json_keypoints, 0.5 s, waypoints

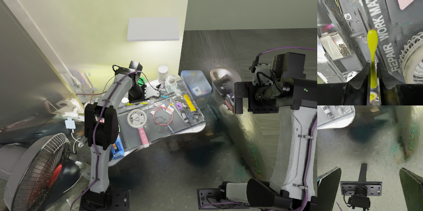R 273 -296 305, 47 1 -88, 1 -100 -1, 87. L 453 126 48, 4 -26 -96, -100 -3 -3, 9. Camera -11 14 860, 48 0 -88, -2 -100 -1
{"right": {"points": [217.4, -296.8, 411.5, 272.9, -242.2, 305.7, 273.9, -349.1, 305.0]}, "left": {"points": [448.4, 157.7, 164.0, 438.8, 125.9, 47.8, 467.8, 126.9, 48.8]}}

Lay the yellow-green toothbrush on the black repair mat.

{"right": {"points": [215.9, -297.3, 411.3, 271.9, -242.9, 305.7, 272.6, -349.6, 305.0]}, "left": {"points": [448.9, 177.0, 167.8, 449.7, 145.4, 51.6, 469.6, 147.1, 53.0]}}
